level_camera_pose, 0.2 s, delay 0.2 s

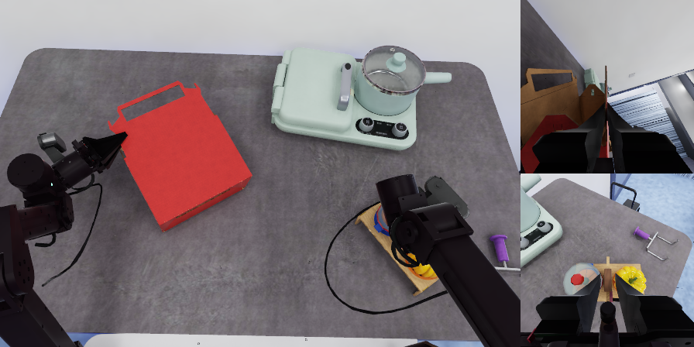R 349 710 275, 53 77 36, 56 1 -83, 25. L -269 677 449, 75 -5 65, 15 -95 -25, 3. Camera 850, 3 88 48, 100 -3 0
R587677319553577536556501417025 L433669362575495565515405475003

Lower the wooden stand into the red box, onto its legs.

L442661353575491566528415456000
